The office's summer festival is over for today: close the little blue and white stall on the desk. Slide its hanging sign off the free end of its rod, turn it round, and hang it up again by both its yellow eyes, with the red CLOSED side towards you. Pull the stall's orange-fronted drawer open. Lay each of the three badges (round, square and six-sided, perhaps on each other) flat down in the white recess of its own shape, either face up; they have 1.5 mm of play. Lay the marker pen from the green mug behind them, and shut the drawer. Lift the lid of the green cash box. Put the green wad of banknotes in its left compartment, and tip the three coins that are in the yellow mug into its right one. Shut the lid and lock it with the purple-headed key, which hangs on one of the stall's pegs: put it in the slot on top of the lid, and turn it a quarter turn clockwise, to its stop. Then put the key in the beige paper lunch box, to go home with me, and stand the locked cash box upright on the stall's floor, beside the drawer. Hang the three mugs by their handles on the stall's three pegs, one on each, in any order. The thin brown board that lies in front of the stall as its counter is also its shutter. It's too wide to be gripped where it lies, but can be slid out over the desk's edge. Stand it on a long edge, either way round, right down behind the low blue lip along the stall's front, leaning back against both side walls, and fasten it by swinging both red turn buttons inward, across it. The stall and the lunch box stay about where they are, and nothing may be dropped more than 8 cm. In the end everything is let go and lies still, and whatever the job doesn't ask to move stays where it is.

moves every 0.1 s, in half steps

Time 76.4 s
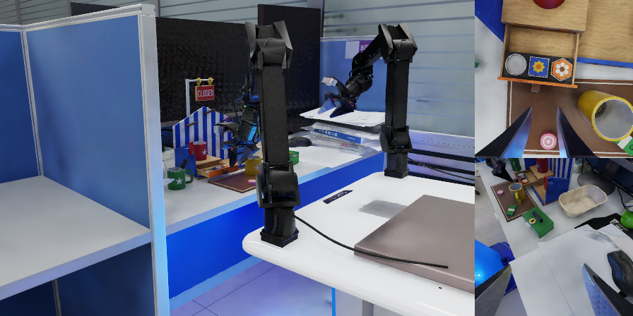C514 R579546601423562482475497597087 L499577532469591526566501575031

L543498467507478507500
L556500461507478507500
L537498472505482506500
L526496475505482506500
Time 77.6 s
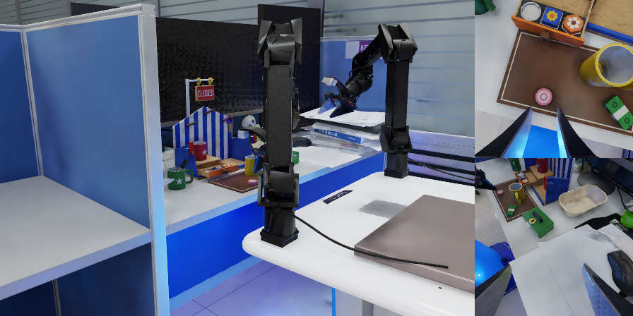C514 R579546601423562482475497597087 L516578521459588524550500587031

L508496488500494506500
L502496490500494506500
L496496493500496506500
L495496497
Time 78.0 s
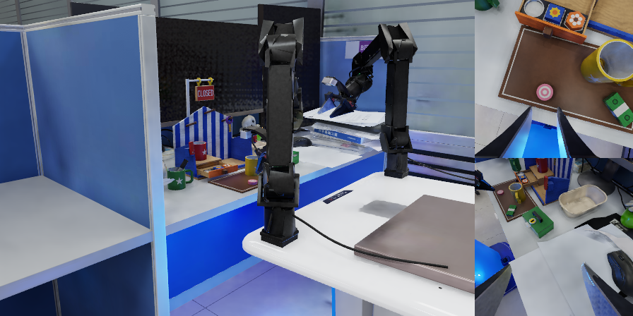C514 R579546601423562482475497597087 L517578520458588523548500588031

L495496497
L495496497
L495498497
L497498497
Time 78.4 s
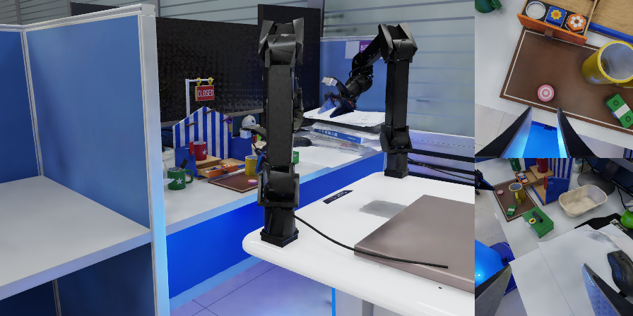C514 R579546601423562482475497597087 L516578520457587523547500588031

hold
hold
hold
hold
L493514504500500500508
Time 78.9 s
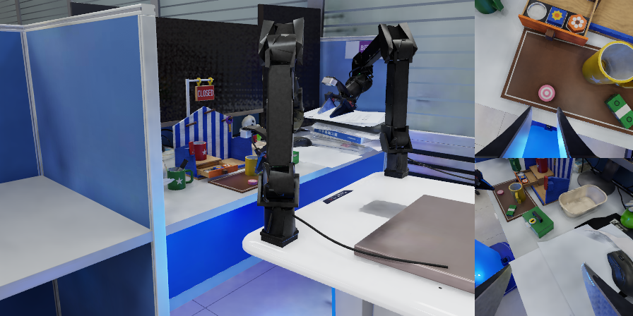C514 R579546601423562482475497597087 L516578520456587523547501588032

L487524506500500500508
L484528509501500499505
L487524509
L492522509
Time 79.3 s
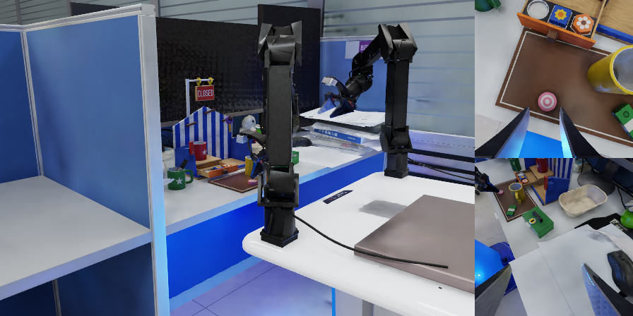C514 R579546601423562482475497597087 L513582521456587523546500589038

L495520507
L500514506
L500514506
L497516505
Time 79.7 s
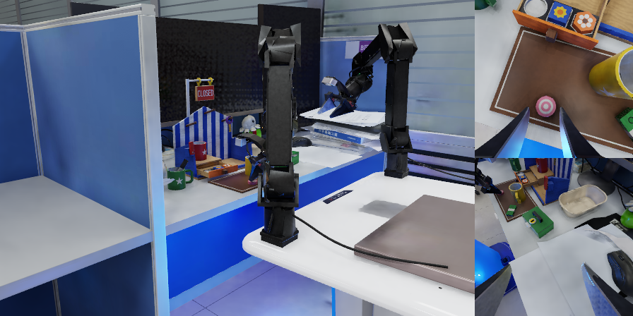C514 R579546601423562482475497597087 L512584521455586523546500589038

L496518504
L498516504
L501510504
L503506503
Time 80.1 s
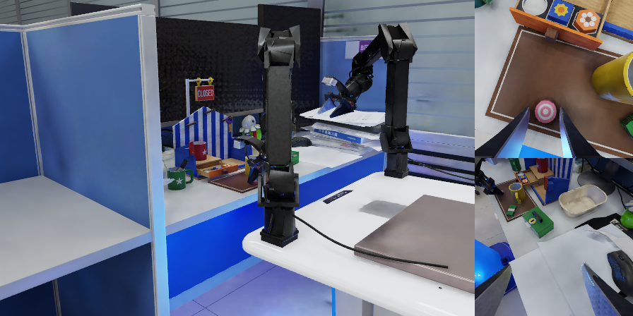C514 R579546601423562482475497597087 L511586522455586523546500589038

L504504502
L504504502
L504506502
L501504501
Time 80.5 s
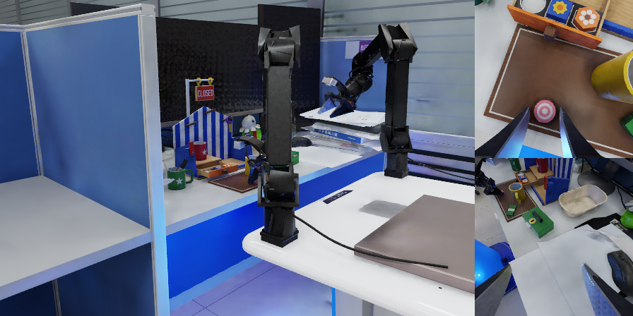C514 R579546601423562482475497597087 L512586522456587523546500589038

hold
hold
L501502499500500500495
L501500499500500500495
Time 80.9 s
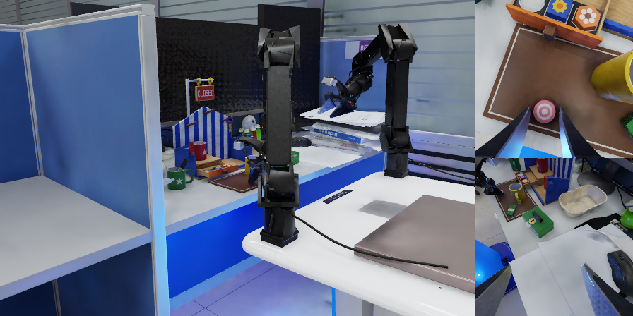C514 R579546601423562482475497597087 L512586522457587523547500588036

L500500500500500500490
L500500500500500500490
L500500500500500500490
L500500500500500500490
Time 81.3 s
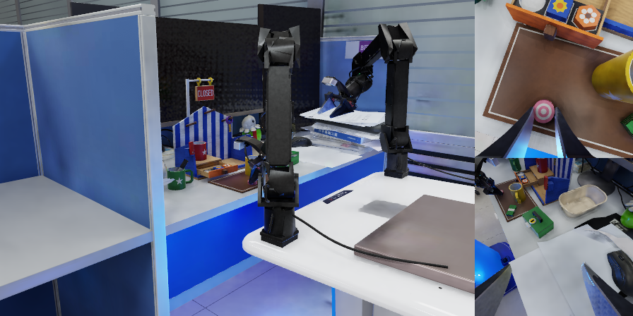C514 R579546601423562482475497597087 L512586522457587523547500588026

L500500500500500500490
L500500500500500500495
L500500500500500500495
L500500500500500500495
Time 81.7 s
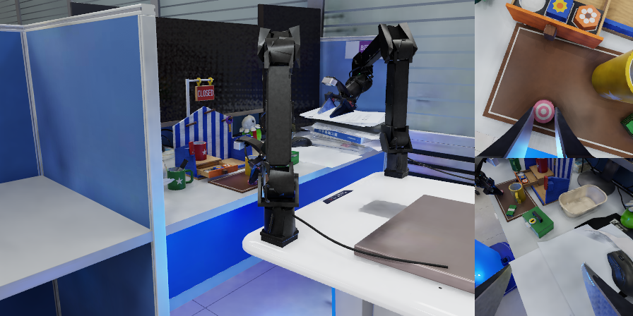C514 R579546601423562482475497597087 L512586522457587523547500588026

L500500500500500500505
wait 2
L493474501500498500500
L484446500500496500500
L457446506500490500500
L436464509499486501500
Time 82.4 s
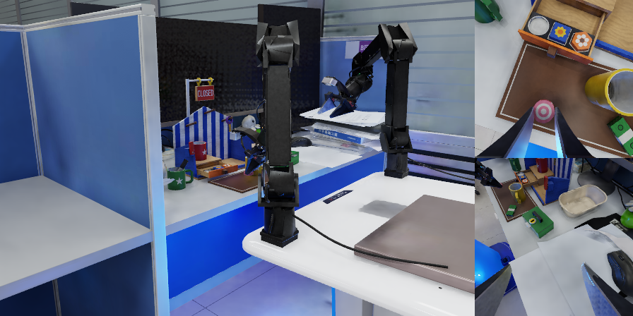C514 R579546601423562482475497597087 L507579523456587522543499590026

L430480509499486501500
L434484516499490501500
L435486526499492501500
L435488529499492501500
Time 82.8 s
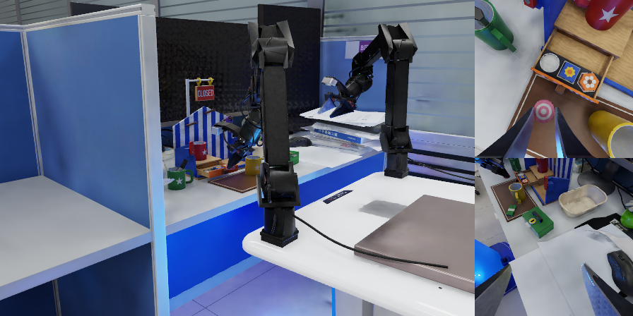C514 R579546601423562482475497597087 L494576527453587518535499594026

L439490528500492500500
L445492525
L452492524499496499500
L461494519
